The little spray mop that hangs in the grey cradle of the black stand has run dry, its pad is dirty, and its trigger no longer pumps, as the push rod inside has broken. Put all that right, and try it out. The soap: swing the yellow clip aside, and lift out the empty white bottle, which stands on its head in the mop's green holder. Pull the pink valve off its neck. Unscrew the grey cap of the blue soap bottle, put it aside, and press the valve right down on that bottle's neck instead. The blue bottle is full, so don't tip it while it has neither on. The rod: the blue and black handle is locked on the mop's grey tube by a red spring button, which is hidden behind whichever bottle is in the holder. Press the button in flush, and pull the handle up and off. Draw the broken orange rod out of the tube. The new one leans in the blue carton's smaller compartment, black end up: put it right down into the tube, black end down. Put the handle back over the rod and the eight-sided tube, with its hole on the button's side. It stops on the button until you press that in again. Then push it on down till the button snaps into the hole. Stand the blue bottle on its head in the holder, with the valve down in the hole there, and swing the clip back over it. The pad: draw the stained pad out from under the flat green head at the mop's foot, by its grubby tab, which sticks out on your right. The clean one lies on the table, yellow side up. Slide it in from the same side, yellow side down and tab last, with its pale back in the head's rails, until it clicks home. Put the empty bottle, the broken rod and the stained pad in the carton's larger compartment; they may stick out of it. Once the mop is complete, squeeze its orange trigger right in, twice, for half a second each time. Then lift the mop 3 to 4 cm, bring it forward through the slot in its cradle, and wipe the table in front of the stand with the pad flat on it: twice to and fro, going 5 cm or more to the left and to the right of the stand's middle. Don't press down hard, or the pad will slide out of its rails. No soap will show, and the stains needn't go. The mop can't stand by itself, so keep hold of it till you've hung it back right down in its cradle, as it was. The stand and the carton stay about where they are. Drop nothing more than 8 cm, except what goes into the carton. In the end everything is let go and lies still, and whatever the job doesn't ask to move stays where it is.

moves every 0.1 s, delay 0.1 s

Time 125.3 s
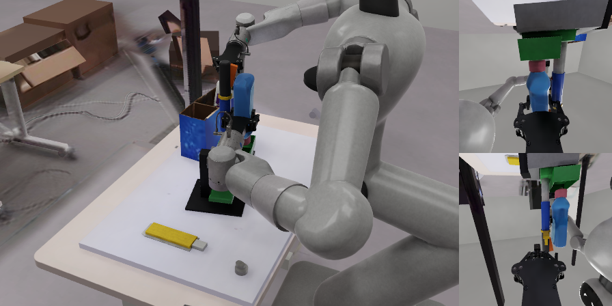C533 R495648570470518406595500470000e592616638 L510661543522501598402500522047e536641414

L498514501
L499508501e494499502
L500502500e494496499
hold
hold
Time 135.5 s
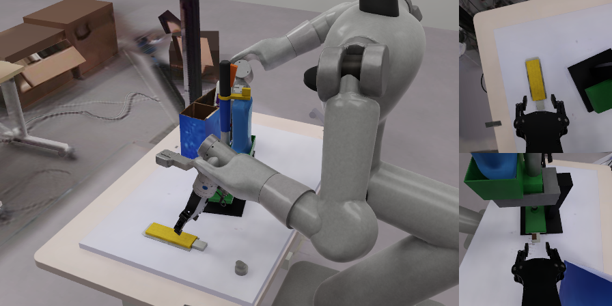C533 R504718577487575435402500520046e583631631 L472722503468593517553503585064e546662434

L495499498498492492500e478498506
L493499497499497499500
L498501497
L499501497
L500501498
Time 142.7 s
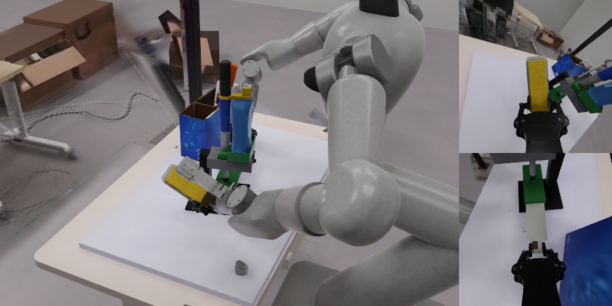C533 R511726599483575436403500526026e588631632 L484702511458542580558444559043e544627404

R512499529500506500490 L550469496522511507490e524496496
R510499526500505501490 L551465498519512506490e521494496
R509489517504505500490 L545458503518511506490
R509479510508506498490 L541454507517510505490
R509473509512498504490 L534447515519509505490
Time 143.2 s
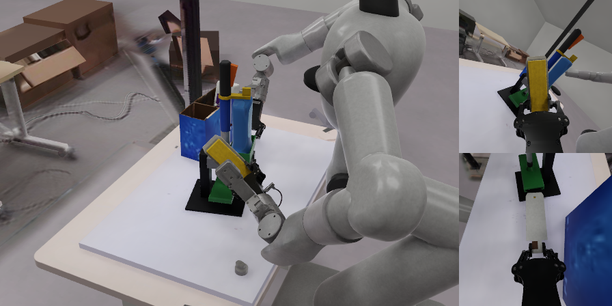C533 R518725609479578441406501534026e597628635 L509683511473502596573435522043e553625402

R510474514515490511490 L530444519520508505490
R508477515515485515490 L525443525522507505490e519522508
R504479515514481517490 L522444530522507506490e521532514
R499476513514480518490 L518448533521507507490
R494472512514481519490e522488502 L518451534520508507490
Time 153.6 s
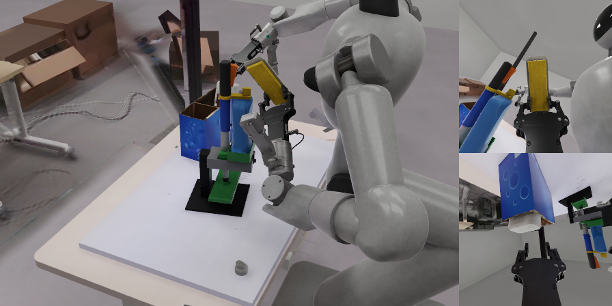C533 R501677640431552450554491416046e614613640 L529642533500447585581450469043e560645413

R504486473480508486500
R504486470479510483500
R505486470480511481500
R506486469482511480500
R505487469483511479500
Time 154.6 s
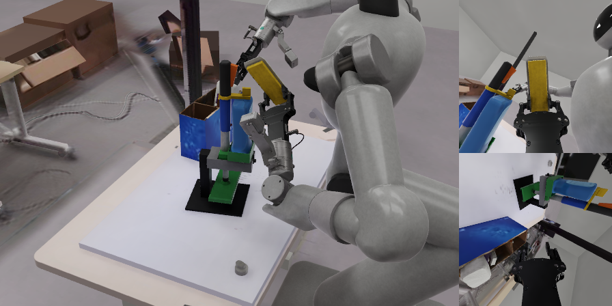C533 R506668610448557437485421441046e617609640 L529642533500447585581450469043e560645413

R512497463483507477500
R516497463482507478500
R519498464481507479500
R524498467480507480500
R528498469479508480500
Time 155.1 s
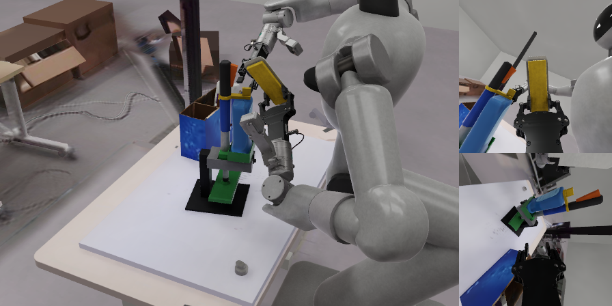C533 R513666591460551424445420475046e616608640 L529642533500447585581450469043e560645413

R530496471479509480500
R532495472478509480500
R530494473478507479500
R527495473478505478500
R523494473479504478500
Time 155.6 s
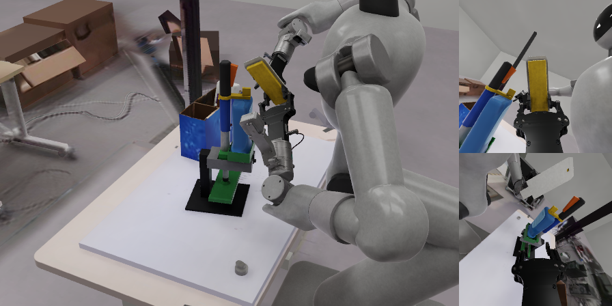C533 R527663576463531412419443514046e622607639 L529642533500447585581450469043e560645413

R521494473479503478500
R518494472478502478500
R516495472478501478500
R514496471477501479500
R513496470477502479500e496516498
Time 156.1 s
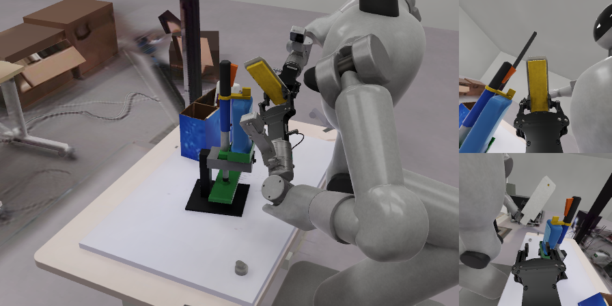C533 R535659562466507406406488533046e622609639 L529642533500447585581450469043e560645413

R513496469476502479500e497518498
R512496470476503479500
R511497470476504480500
R509497471477505482500
R508498476482504486500
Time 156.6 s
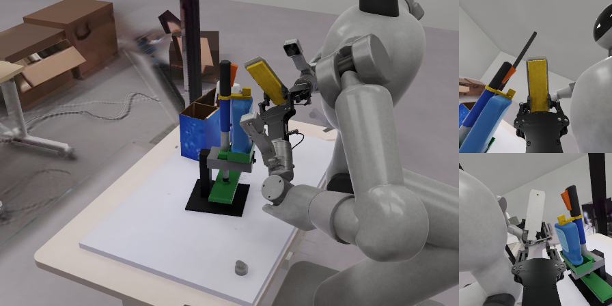C533 R539657548457481412413535535046e620617638 L529642533500447585581450469043e560645413

R506498482487503490500
R503498491493502495500
R502499496497500498500
hold
hold
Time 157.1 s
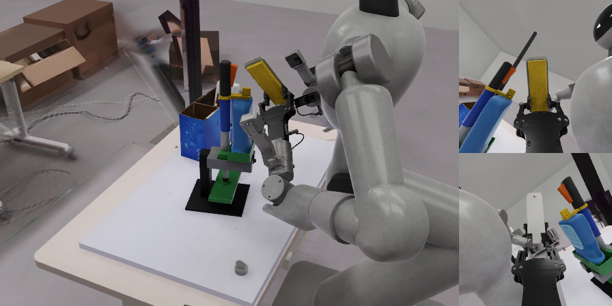C533 R541656542451472417419550531046e618622637 L529642533500447585581450469043e560645413

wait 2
R496498494
R493496489
R493495487500500501500
R494495490
R496496494
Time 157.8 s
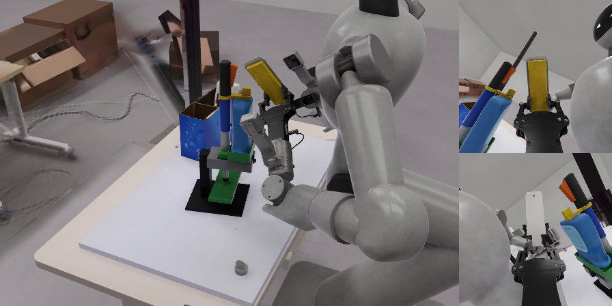C533 R539655538451472417419551531046e616623637 L529642533500447585581450469043e560645413

R496496495
R495496495
R495495494
R495496494
R495496494
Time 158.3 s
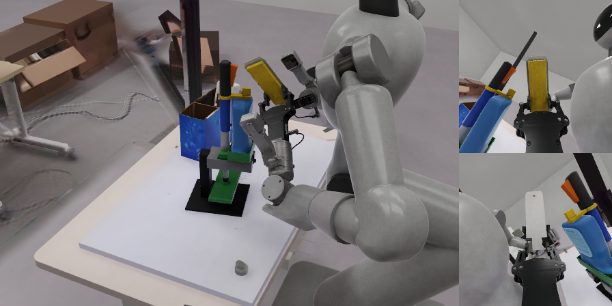C533 R537654535451472417419551531046e614625637 L529642533500447585581450469043e560645413

R497497496
R499497499500500501460
R499498500501500501460
R499498500501500501466
R499498500500500501476
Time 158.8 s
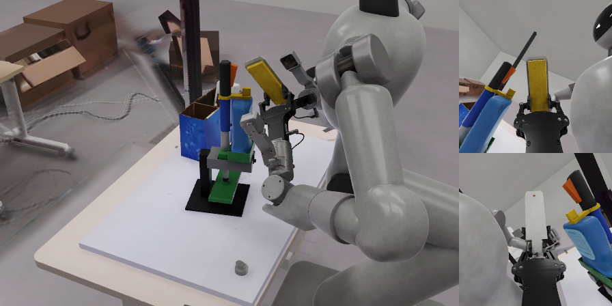C533 R537654534452472417419550531026e613625637 L529642533500447585581450469043e560645413

R499498500500500501476
R499498500500500501476
R499498500
R499498500
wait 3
L500500500500500500517
L501500500500500500517
L501500500500500499515
hold
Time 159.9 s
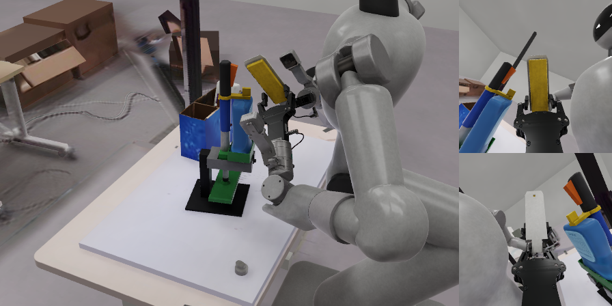C533 R536653534452472417418549531026e613625637 L529642533500447585581450469057e560645413

hold
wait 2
L500505492
L500510483
L496521476497500503500
L493527473495500505500
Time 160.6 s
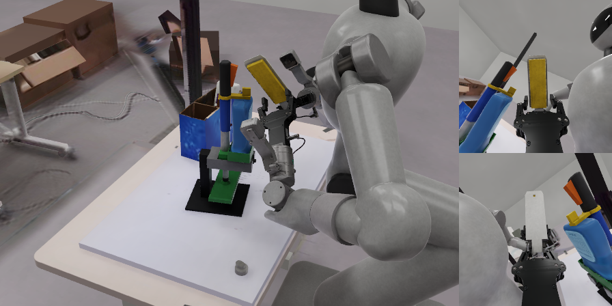C533 R536653534452472417418549531026e613625637 L529644529500447585581450469059e560643411

R503508509503499501490 L481534482488500512500
R506516517506497502490 L472537491481501518500
R510529531513494504490 L462537497480502522500
R513536541517493506490 L459539499481503522500
R510541551519495507490 L460536504481502522500
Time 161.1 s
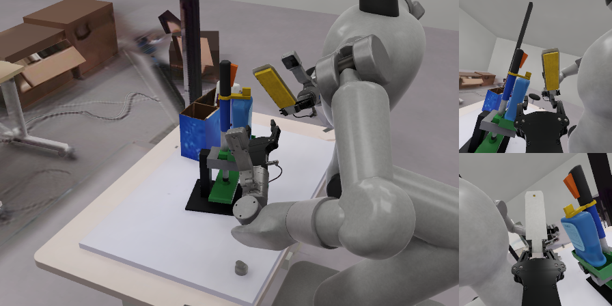C533 R541661542459480411414542530026e616622637 L518662523514472595591466477059e551638408

R510542553520496508490 L463531507481501522500
R508541555522498508490 L476520508482502521500
R506540556522500508490 L488513509482502519500
R503539557522502507490 L497504508487502515500
R501540557522502506490 L499500505491502511500
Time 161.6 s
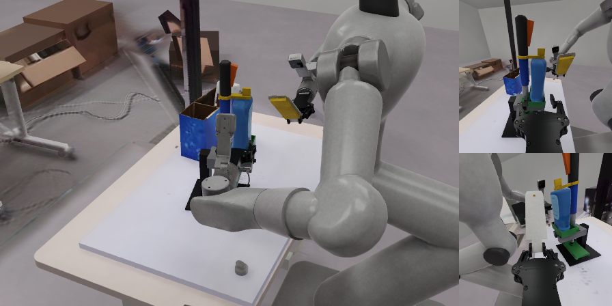C533 R547682567466510407409519536026e621615638 L506675527520510597598494481059e540636409

R495541557523502504490 L500500502495501506500
R490541555523501503490
R479541550523499500490
R470541545523498497490e483515500
R457537537521497496490e472520499
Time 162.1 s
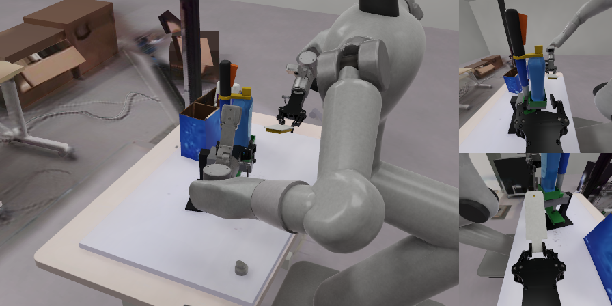C533 R544705594466546418408501539026e619615639 L506675528520517596598500480059e538633408

R454537530519497494490
R451533523517496494490
R448527521516496495490
R458520511511497497490
R469514502506498499490
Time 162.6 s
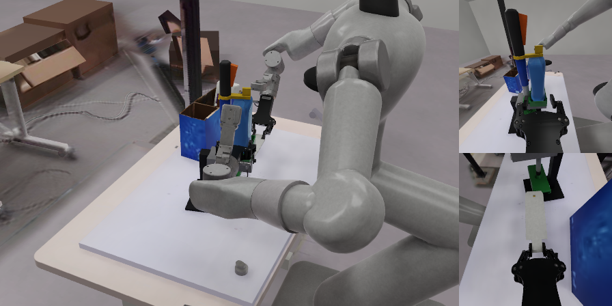C533 R523722609477573436406501534026e601624637 L506675528520518596598500480059e538633408

R482512498
R488509496
R494504497
R498502498
hold
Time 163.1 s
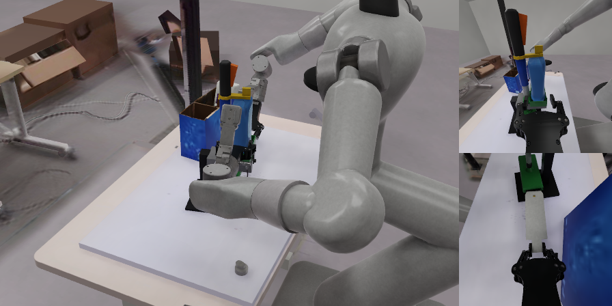C533 R516726609479576438405500533026e592627635 L506675528520518596598500480059e538633408

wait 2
R500500498
R500499496499500499490
R498499494
R497500493500499500490
R497500494
R496499495500498500490
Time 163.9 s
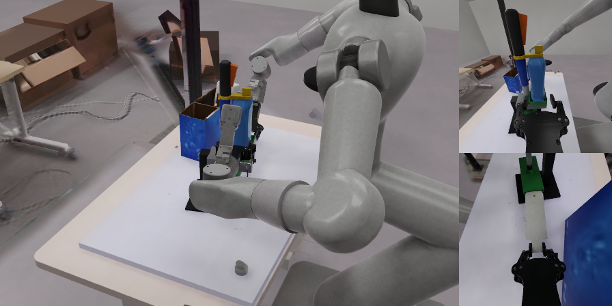C533 R515727607480575438405501532026e591628635 L506675528520518596598500480059e538633408

R495499495
R496499495
R497499495
R496499494500499500490
R496499495
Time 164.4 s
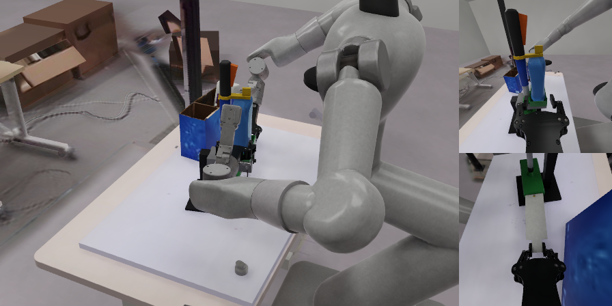C533 R514727604481575437405501531026e590628634 L506675528520518596598500480059e538633408

R496499495500498500490
R496499495
R496499495
R498499497
hold
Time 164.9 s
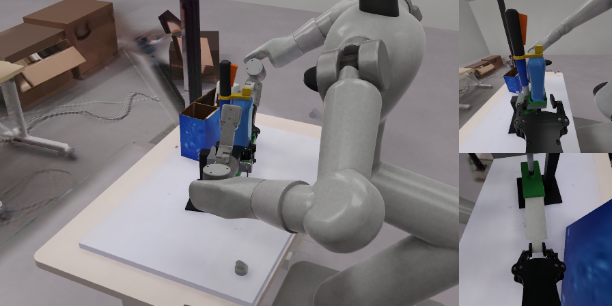C533 R513727602482575437404502529026e588629634 L506675528520518596598500480059e538633408

hold
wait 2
R496500493501498501490
R492501486501497501490
R490500480500496500490
R491500478499497500490
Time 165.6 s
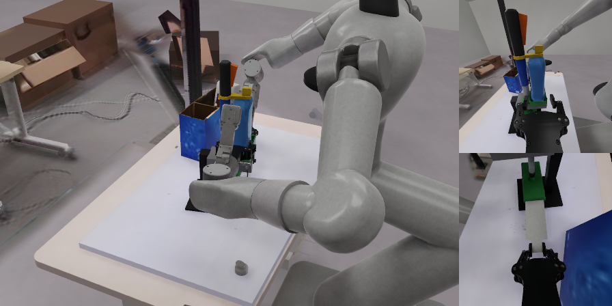C533 R511727598484576437403501526026e587629633 L506675528520518596598500480059e538633408

R492500478
R493500478500498500490
R493500477
R492499474
R493499476499498500490
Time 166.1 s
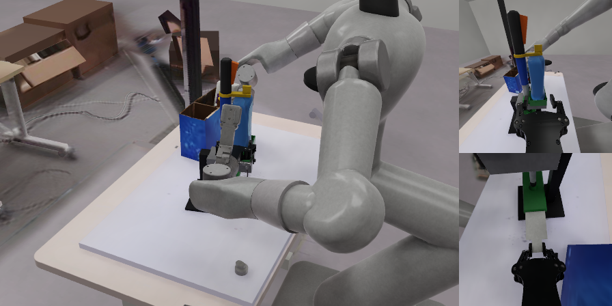C533 R507727588486576436403501523026e582630631 L506675528520518596598500480059e538633408

R494499477
R494499477
R495499478
R497500486
R499500494
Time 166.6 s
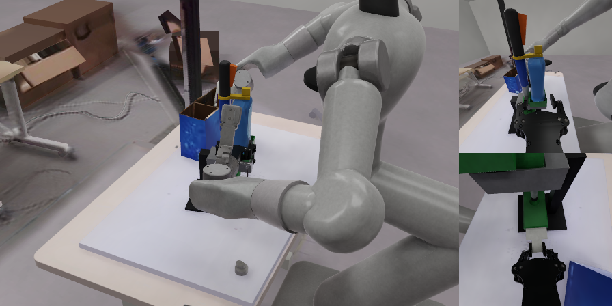C533 R504727578487576436402501522026e579632629 L506675528520518596598500480059e538633408

hold
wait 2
R499500496
R499500493
R499500494
R499500494
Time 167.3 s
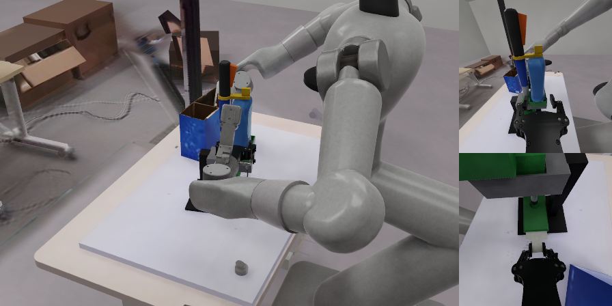C533 R503727576487576436402501522026e579632629 L506675528520518596598500480059e538633408

R499500492
R499500493
R499500493
R498500493
R499500494
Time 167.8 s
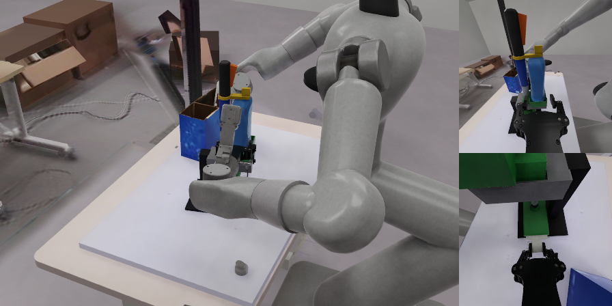C533 R503727573487575436402501522026e578632628 L506675528520518596598500480059e538633408

R499500494
R499500492
R499500493
R500500497
R500500498
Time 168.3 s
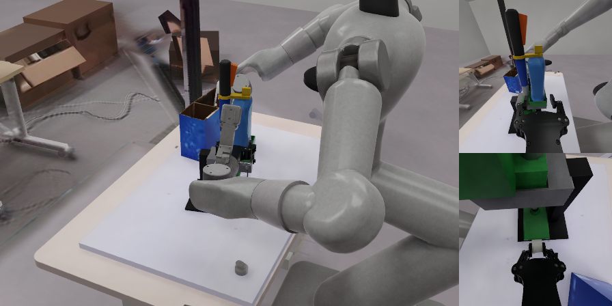C533 R502727571487575436402501522026e577633627 L506675528520518596598500480059e538633408

hold
hold
hold
hold
hold
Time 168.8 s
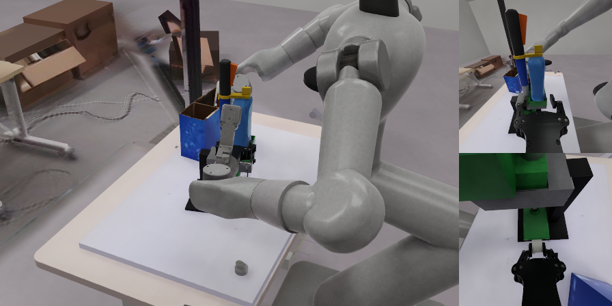C533 R502727570487575436402501522026e577633627 L506675528520518596598500480059e538633408

hold
hold
hold
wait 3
R500500500500500500518
R500500500500500500518
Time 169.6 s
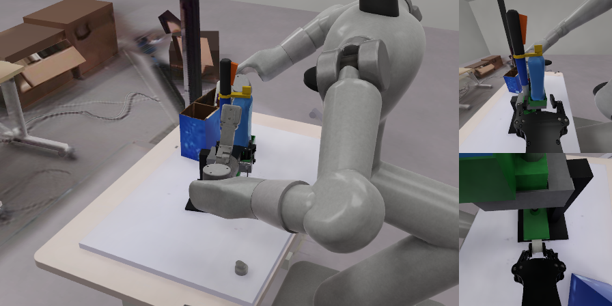C533 R502727570487575436402501522026e577633627 L506675528520518596598500480059e538633408

R500500500500500500516
R499500502
R499500502
R499500502
hold
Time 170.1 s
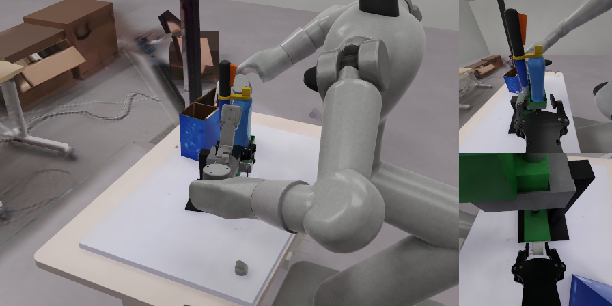C533 R502727570487575435402501522043e578632628 L506675528520518596598500480059e538633408

R501492508
R503484514
R503465514497501502500
R504450509493501504500
R504440504489501505508
R503437500486501505508
